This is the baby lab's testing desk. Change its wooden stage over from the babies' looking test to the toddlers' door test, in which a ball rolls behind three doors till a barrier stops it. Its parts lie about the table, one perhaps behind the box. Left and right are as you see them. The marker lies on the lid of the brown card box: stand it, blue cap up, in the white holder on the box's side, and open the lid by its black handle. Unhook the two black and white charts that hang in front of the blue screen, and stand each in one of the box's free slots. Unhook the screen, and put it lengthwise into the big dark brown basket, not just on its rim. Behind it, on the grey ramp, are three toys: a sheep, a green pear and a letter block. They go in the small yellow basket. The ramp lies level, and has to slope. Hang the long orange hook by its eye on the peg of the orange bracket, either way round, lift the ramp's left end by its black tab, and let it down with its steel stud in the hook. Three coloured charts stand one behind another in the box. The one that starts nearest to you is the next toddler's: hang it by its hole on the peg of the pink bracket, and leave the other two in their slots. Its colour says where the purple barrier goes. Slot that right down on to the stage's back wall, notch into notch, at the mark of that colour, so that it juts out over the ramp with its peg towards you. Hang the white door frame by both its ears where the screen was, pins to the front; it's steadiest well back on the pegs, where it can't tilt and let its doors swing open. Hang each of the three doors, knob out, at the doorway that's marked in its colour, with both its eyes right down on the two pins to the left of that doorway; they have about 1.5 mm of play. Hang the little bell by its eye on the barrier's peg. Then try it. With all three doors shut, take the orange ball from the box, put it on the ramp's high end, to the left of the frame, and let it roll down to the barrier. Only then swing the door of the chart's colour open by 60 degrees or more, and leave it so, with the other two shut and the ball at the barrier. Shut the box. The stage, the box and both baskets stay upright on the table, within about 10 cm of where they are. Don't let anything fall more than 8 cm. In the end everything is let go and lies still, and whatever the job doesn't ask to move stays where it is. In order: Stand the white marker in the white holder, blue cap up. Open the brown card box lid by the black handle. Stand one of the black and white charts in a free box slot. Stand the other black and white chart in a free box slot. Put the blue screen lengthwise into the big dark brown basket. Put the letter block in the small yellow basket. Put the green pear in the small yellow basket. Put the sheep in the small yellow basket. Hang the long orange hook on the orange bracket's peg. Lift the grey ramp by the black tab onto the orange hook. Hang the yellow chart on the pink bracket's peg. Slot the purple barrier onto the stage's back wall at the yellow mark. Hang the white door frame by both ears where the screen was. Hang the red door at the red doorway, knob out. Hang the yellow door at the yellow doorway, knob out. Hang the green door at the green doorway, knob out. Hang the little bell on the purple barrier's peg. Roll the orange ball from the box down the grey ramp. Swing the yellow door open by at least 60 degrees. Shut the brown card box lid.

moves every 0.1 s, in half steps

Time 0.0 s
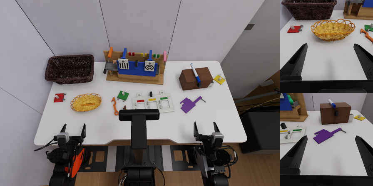C561 R581683307502504600600502498094 L413689307498514599600499502094

R502496506499502507460
R506488508497504514460
R512482523493508529466
R516474532491512541484
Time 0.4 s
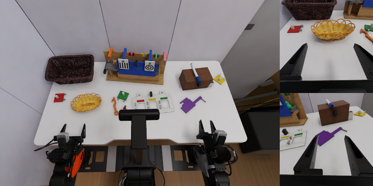C561 R582681309505507600598518494049 L413689307498514599600499502094

R516472543488516549494
R519474551484520555500
R522476556483524553500
R516478558483524553500
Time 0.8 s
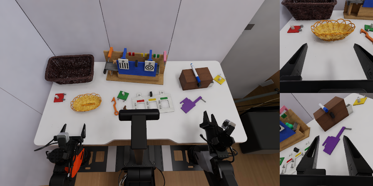C561 R585676317513517598585549480046 L413689307498514599600499502094

R514484559486526554500
R503488559488522553500
R507494558487526551500
R506494560490526552500
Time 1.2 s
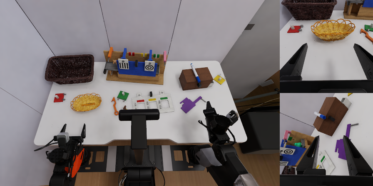C561 R588673328522531592549579462046 L413689307498514599600499502094

R500498561492526553500
R498502562491528551500
R496504562493528551500
R494502563495528550500
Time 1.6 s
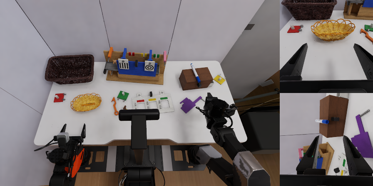C561 R588672339525543587505589454046 L413689307498514599600499502094

R494504563495530550500
R493504566498532551500
R494504568499534548500
R495506570499534548500
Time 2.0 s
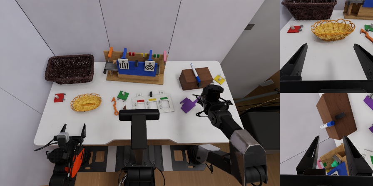C561 R587672351527553581461583459046 L413689307498514599600499502094

R494506572499534548500
R494508572497534549500
R492508569497534549500
R493510566496534547500
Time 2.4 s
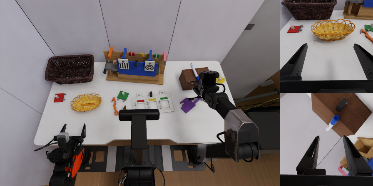C561 R585673363525563574425561473046 L413689307498514599600499502094

R492510558494528542500
R491510550494524537500
R496516543497516523500
R504524540497508512500
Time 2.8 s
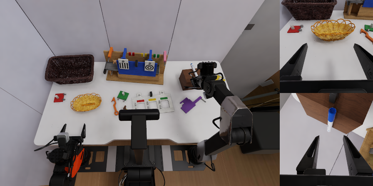C561 R583675371520570569411542483046 L413689307498514599600499502094

R506526530498504505500
R508522525
R506512515
R505506507
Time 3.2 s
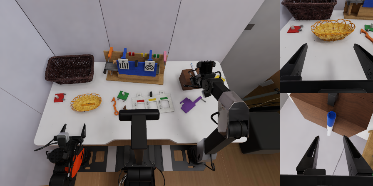C561 R584678375520571568410541484046 L413689307498514599600499502094

R502500504
hold
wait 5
R504508509500502500487
R505518517500502500487
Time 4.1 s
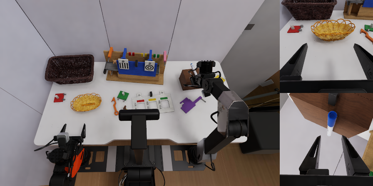C561 R584679376520570568410541484040 L413689307498514599600499502094

R508532529500502500493
R510542535
R510540528
R506532519
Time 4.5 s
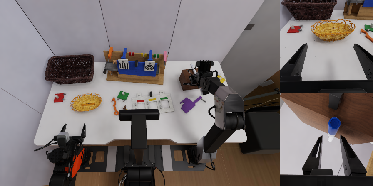C561 R586685382521570569410541486033 L413689307498514599600499502094

R503518512498500501491
R502510506498500501491
R502506504498500501487
R502506504500500500491
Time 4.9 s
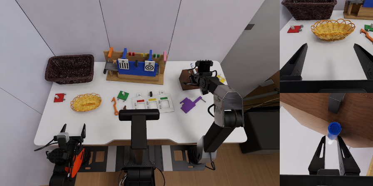C561 R587686383520570568410540486019 L413689307498514599600499502094

R501504502500500500479
R501502502500500500483
R500502500500500500486
R500502500500500500486
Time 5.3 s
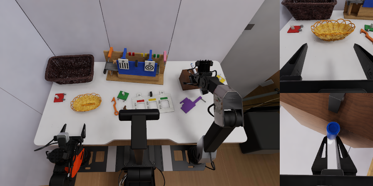C561 R587686384521570569410540486015 L413689307498514599600499502094

R500502500498500501486
R498492496
R496484491500500500490
R494468485
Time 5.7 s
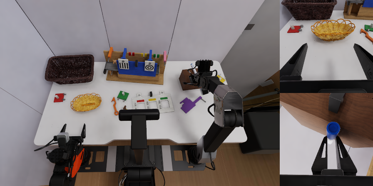C561 R587686383520571567410540485015 L413689307498514599600499502094

R492456482
R493456488
R494466492
R495482493
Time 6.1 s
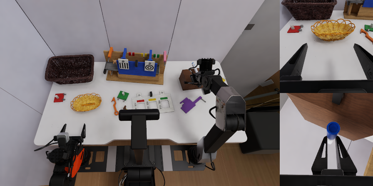C561 R586680380521570568410540486015 L413689307498514599600499502094

R497490497
R497494499
R497494499
R497494499
R497494499
R497496499
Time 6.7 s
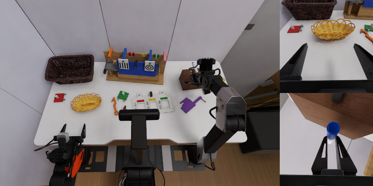C561 R586680380520570568410540486015 L413689307498514599600499502094

hold
hold
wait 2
R502496504496496495490
R505494507492490492490
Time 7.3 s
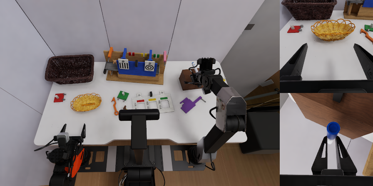C561 R586679380520571568411542483015 L413689307498514599600499502094

R511478515484478483490
R514470518475470476490
R521462519473464472490
R525464513472458470490
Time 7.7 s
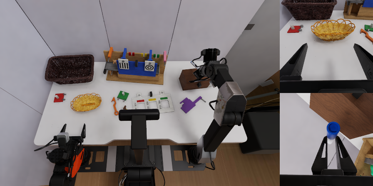C561 R588672382518578560428552454015 L413689307498514599600499502094

R530472505476456469490
R532476499480454469490
R533482497483452470490
R536480498488450472490
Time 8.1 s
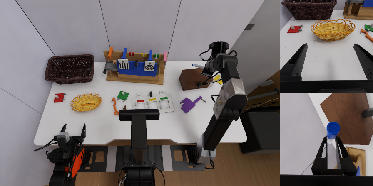C561 R594666381516582556464557426015 L413689307498514599600499502094

R539482499493450473490
R541480500496450471490
R544480501500452470490
R545480505503452466490
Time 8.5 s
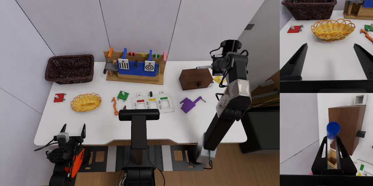C561 R601663381512580559509558419015 L413689307498514599600499502094

R549482508502452464490
R551482509502454464490
R553486508503456462490
R553490508503458460490
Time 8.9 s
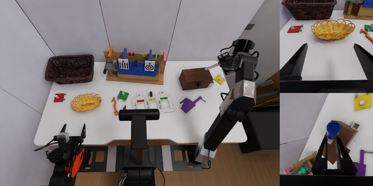C561 R610659382512575565552550431015 L413689307498514599600499502094

R551498507500458459490
R550504505498458460490
R541512504498458460490
R536516502498458460490
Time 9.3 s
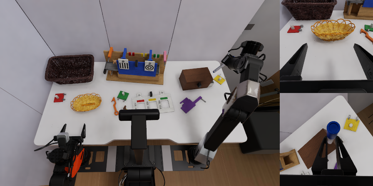C561 R619659383513572569584528454015 L413689307498514599600499502094

R517528499501458461490
R507532495504458464490
R485540485505458472490
R474540480508462477490
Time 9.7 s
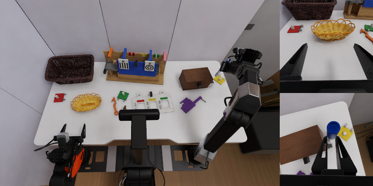C561 R618666383508567574599506484015 L413689307498514599600499502094

R477540482505472485490
R485538485503484492490
R495534493503494497490
R498532496
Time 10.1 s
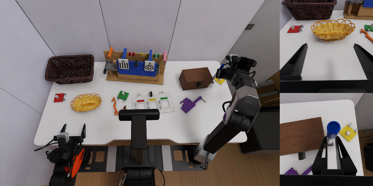C561 R615673381504565576600501494015 L413689307498514599600499502094

R502518499
R502508499
hold
hold
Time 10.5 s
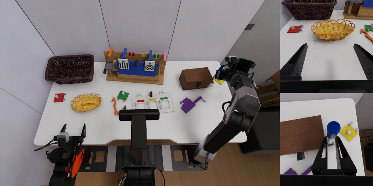C561 R615675381504565576600501494015 L413689307498514599600499502094

hold
R504510498
R506520498498498501490
R503532497
R503536501
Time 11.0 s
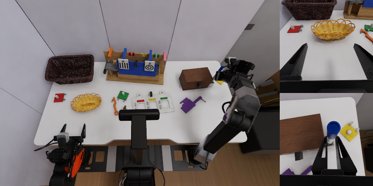C561 R616678381503564577600501495015 L413689307498514599600499502094

R500550500
R500556500
R499548498
R499538498
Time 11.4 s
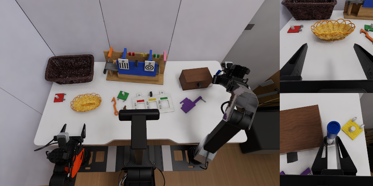C561 R616687381503565576600501495015 L413689307498514599600499502094

R500518500
R500508500
hold
hold
R500502500499500498523
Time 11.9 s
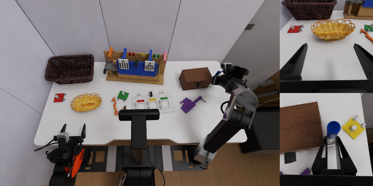C561 R616688381503565576600501495017 L413689307498514599600499502094

R500502500499500498523
R500502500500500500517
R493504499
R499504498
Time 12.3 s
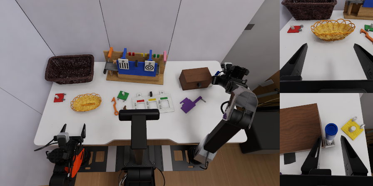C561 R616688381503564577600501495036 L413689307498514599600499502094

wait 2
R500492489
R499482481
R500466470
R502450464506500498500
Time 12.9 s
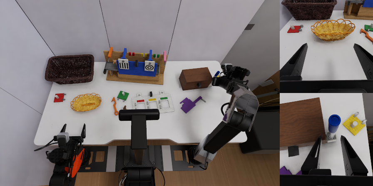C561 R615686377502567575600502496036 L413689307498514599600499502094

R501454467510500498500
R498466470512500497500
R483492464519498499500
R471508458526494500500
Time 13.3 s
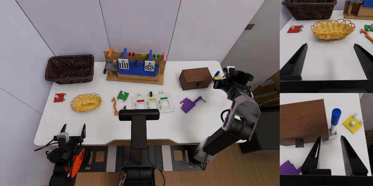C561 R613682372501561579600501497036 L413689307498514599600499502094

R452526444530488498500
R442536435534486494500
R434534437529486496500
R435530443524486501500
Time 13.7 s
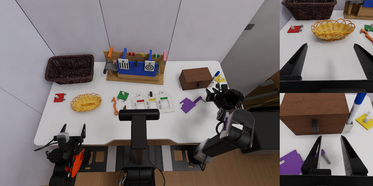C561 R601689360492541591600500508036 L413689307498514599600499502094

R447518468518490501500
R460522482510494502500
R478516509504496500500
R489516526
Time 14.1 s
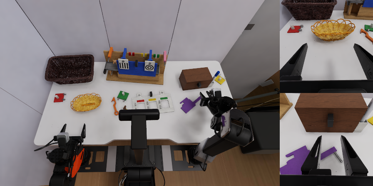C561 R593693357488536593599500513036 L413689307498514599600499502094

R496510532
R497506529
R501502517
R502498510
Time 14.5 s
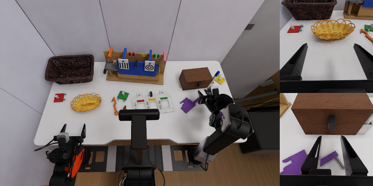C561 R592695361487537592599500513036 L413689307498514599600499502094

R504494505
R504492505
R504492505
R504492505
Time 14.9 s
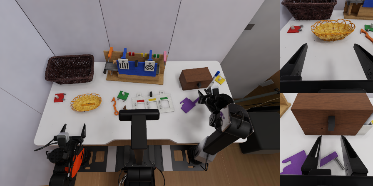C561 R593695361487536592599500513036 L413689307498514599600499502094

R502494504
hold
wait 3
R500504511503500501495
R498508520503500501495
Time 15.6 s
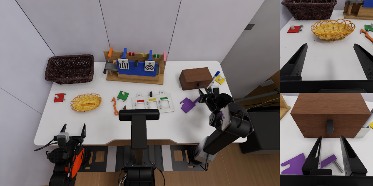C561 R593694363488534593599499513033 L413689307498514599600499502094

R491524536498500501495
R489528550
R490526543
R494522531
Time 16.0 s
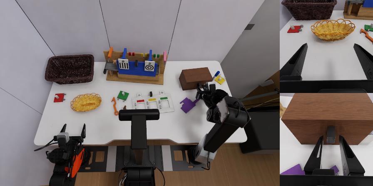C561 R592697371488534593599500513030 L413689307498514599600499502094

R497514514
R498506505
R498502501500500500495
R500502500500500500495
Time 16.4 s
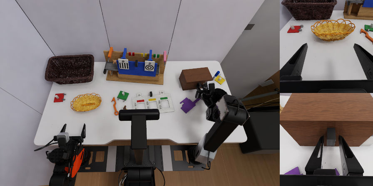C561 R592698372488534593599500513027 L413689307498514599600499502094

R497502499498500501495
R499502498498500501495
R500500500500500500495
R500500500500500500495
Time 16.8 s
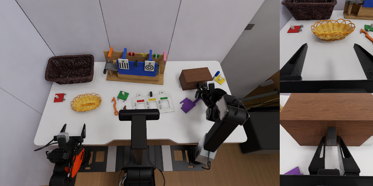C561 R591698372488535593599500513020 L413689307498514599600499502094

R500500500500500500495
R500500500500500500495
R500500500500500500495
R500500500500500500495
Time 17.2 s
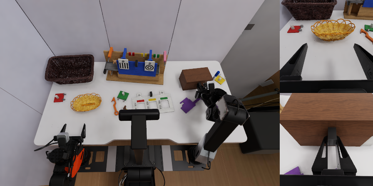C561 R591698372488535593599500513014 L413689307498514599600499502094

R502500499500500500495
R502500499500500500495
R500500500500500500495
R499488503499500498508
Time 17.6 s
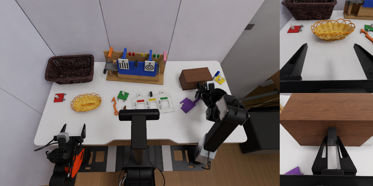C561 R591698372488535593599500513014 L413689307498514599600499502094

R498478505497500499500
R500454515493500499500
R498434525492500497500
R497414538494500496500
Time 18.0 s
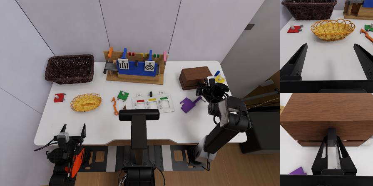C561 R591694374489545589599502512015 L413689307498514599600499502094

R493408546498498494500
R492416558496498495500
R492430562494498496500
R490442569493500499500
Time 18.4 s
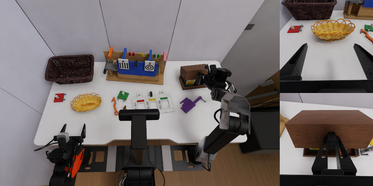C561 R590682384489552585599500512014 L413689307498514599600499502094

R490452574491500499500
R490464580490498498500
R491476582490498498500
R491492582490500498500
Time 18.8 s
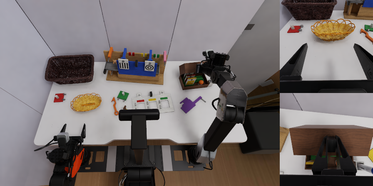C561 R588676398490559580599500512014 L413689307498514599600499502094

R490502585488500498500
R491514582489500500500
R492526579491500499500
R492534564
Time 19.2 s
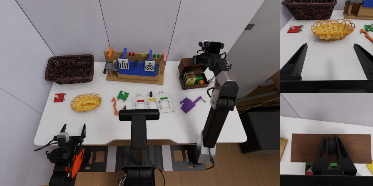C561 R586676412491563577599500512014 L413689307498514599600499502094

R494538552
R498534536
R498532525
R499524513
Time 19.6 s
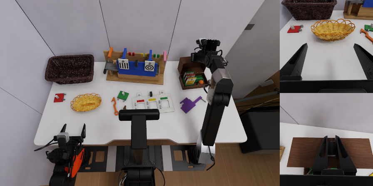C561 R586678419491562578599499513014 L413689307498514599600499502094

R502520504
R501518497494500500516
R501518497496500500516
R500512500497500499510
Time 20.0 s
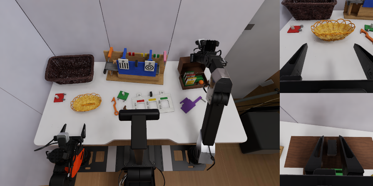C561 R586681419491564576599500512029 L413689307498514599600499502094

R500504500
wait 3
R502490490
R504480483501498502500
R506460467
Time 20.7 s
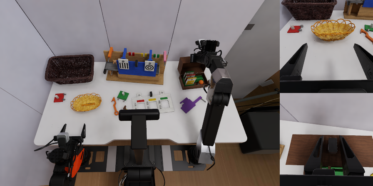C561 R585680417490565576599500513030 L413689307498514599600499502094

R508444457
R507446449504500500540
R506454448506498500540
R506470422508498503532
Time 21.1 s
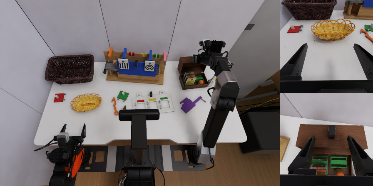C561 R586673408489564576599501514068 L413689307498514599600499502094

R507474399511498506513
R504480372513498505500
R500478361518500501500
R495482361519502499500
